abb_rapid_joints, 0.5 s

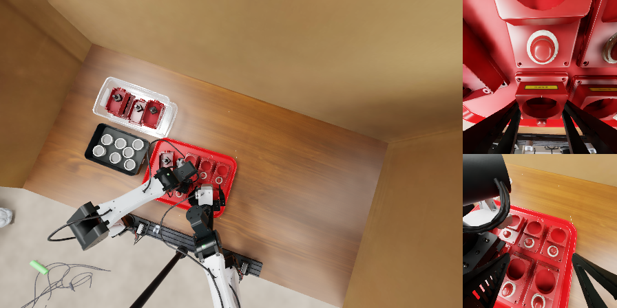R joints 42 69 36 -9 16 13, 279 -56 130, 69 27 -67, 37 -93 0, 92. L joints -32 107 69 -57 3 -34, 246 75 37, -12 1 -99, 2 -100 -1, 56. Camera 365 -132 944, 10 4 -99, 34 -94 0
T_ROB_R: MoveAbsJ [41.9,69.3,35.8,-9.5,16.5,13.1], vmax, fine, tool0;
T_ROB_R: g_MoveTo 92.4;
T_ROB_L: MoveAbsJ [-32.2,107.3,68.5,-57.3,2.7,-34.4], vmax, fine, tool0;
T_ROB_L: g_MoveTo 56.3;

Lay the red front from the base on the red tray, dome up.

T_ROB_R: MoveAbsJ [41.6,69.1,36.3,-9.5,16.5,12.9], vmax, fine, tool0;
T_ROB_R: g_MoveTo 93.2;
T_ROB_L: MoveAbsJ [-32.8,107.2,66.8,-56.7,4.1,-35.3], vmax, fine, tool0;
T_ROB_L: g_MoveTo 45.5;
